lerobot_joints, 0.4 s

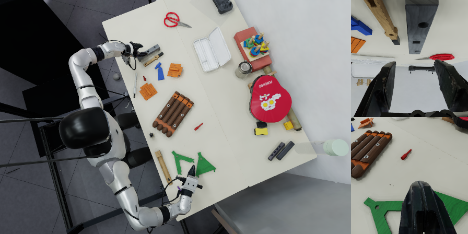R joints -48 -93 89 13 89 -36 51, 293 -248 121, 58 72 -37, 77 -63 -1, 0. L joints 7 97 -18 14 79 -12 8, 285 415 74, 70 13 -70, -20 98 -1, 47. Camera 240 -160 1040, 7 17 -98, 93 -37 0
{"right_j1.pos": -48.3, "right_j2.pos": -92.8, "right_j3.pos": 89.3, "right_j4.pos": 13.5, "right_j5.pos": 89.5, "right_j6.pos": -35.6, "right_j7.pos": 50.6, "right_grip.pos": 0, "left_j1.pos": 7.3, "left_j2.pos": 97.4, "left_j3.pos": -17.8, "left_j4.pos": 14.0, "left_j5.pos": 79.2, "left_j6.pos": -12.2, "left_j7.pos": 7.9, "left_grip.pos": 57}

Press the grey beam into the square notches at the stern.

{"right_j1.pos": -48.3, "right_j2.pos": -92.8, "right_j3.pos": 89.3, "right_j4.pos": 13.5, "right_j5.pos": 89.5, "right_j6.pos": -35.6, "right_j7.pos": 50.6, "right_grip.pos": 0, "left_j1.pos": 7.7, "left_j2.pos": 97.1, "left_j3.pos": -18.0, "left_j4.pos": 14.1, "left_j5.pos": 79.6, "left_j6.pos": -12.2, "left_j7.pos": 8.0, "left_grip.pos": 58}
